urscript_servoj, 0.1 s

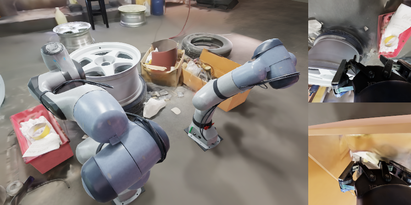R joints 16 -38 -107 -149 -54 163 -46, 143 -755 76, 35 -17 -92, 4 99 -16, 57. L joints 4 -61 7 -160 2 125 8, 347 354 376, 44 0 -90, 0 100 0, 88. Camera -443 348 922, 63 -39 -67, -53 -85 0
servoj([0.2723, -0.6578, -1.8717, -2.5998, -0.9395, 2.8432, -0.8022]) # right
rq_move(89) # right
servoj([0.0682, -1.0707, 0.1142, -2.7914, 0.0371, 2.1874, 0.1381]) # left
rq_move(0) # left

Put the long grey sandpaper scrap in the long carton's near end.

servoj([0.0583, -0.6809, -1.6385, -2.6593, -0.8773, 2.7368, -0.8131]) # right
rq_move(90) # right
